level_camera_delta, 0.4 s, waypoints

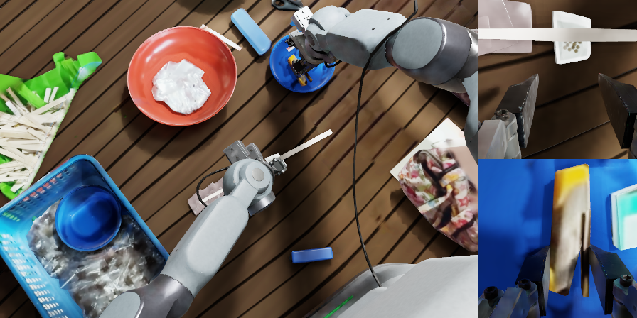R 171 1196 543, -7 99 10, 83 0 55, 30. L 82 1156 252, 24 93 29, 80 -35 49, 45. Camera 1224, 0 97 24, 100 0 0

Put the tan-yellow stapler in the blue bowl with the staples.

R501508503500500499517 L477452488503500493501
